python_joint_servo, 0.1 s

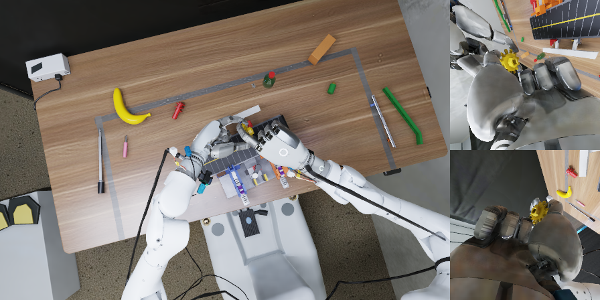R joints -48 -54 -28 -136 -66 -5 6, 518 -6 317, 76 23 -61, -50 -40 -77, 52, tips -67 -135 231, -66 -199 231, -28 -145 132, -7 -147 129, 13 -153 122. L joints 33 39 16 -130 -23 61 -27, 510 1 318, -28 -85 -45, 85 1 -53, 49, tips -71 139 219, -74 204 221, -33 152 123, -12 154 120, 8 159 113. Camera 404 98 1133, 10 -3 -99, -28 -96 0
right.servo_j([-0.832, -0.943, -0.493, -2.366, -1.158, -0.085, 0.099])
right.gripper.move(0.052)
right.move_thumb(-0.067, -0.135, 0.231)
right.move_index(-0.066, -0.199, 0.231)
right.move_middle(-0.028, -0.145, 0.132)
right.move_ring(-0.007, -0.147, 0.129)
right.move_little(0.013, -0.153, 0.122)
left.servo_j([0.580, 0.675, 0.276, -2.278, -0.405, 1.064, -0.464])
left.gripper.move(0.049)
left.move_thumb(-0.071, 0.139, 0.219)
left.move_index(-0.074, 0.204, 0.221)
left.move_middle(-0.033, 0.152, 0.123)
left.move_ring(-0.012, 0.154, 0.120)
left.move_little(0.008, 0.159, 0.113)

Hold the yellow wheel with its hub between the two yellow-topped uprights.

right.servo_j([-0.833, -0.943, -0.493, -2.365, -1.159, -0.085, 0.098])
right.gripper.move(0.046)
right.move_index(-0.066, -0.200, 0.231)
left.gripper.move(0.037)
